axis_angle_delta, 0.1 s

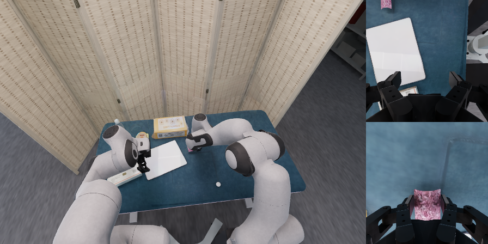R 573 -51 44, 0 0 -100, -98 -19 0, 44. L 358 246 265, 6 -28 -96, -99 -11 -2, 78. Camera -63 80 1121, 63 -3 -78, -5 -100 0

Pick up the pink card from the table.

right position: -1.9 2.1 2.0; rotation: 0.87 0.39 0.30 1.5; gripper: 4.4
left position: 0.7 -0.4 -1.1; rotation: -0.97 -0.18 0.14 3.7; gripper: 7.8
